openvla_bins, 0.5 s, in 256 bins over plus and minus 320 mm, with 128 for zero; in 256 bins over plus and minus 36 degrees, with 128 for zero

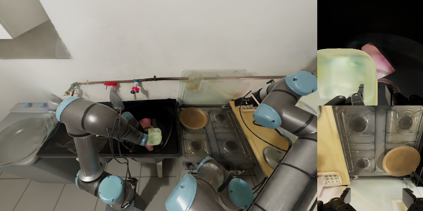R 459 -4 694, 7 21 98, -100 -1 7, 87. L -120 264 1113, 33 61 72, -94 26 22, 41. Camera 970, -2 -66 -75

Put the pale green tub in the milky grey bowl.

128 128 128 128 128 128 254 129 130 130 128 128 128 117
